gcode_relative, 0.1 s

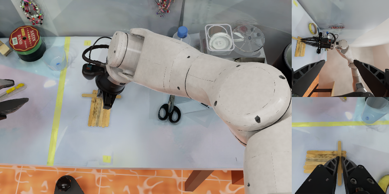R 467 104 14, 1 42 -91, 100 0 1, 8. L 358 245 231, 34 -94 2, -1 2 100, 82. Camera 101 -43 814, 42 2 -91, 6 -100 0

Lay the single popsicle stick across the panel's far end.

T1 G91 G1 X-0.4 Y1.4 Z-0.7 A0.2 B0.0 C0.1 S3.4
T2 G91 G1 X0.0 Y0.0 Z0.0 A0.0 B0.0 C0.0 S82.0
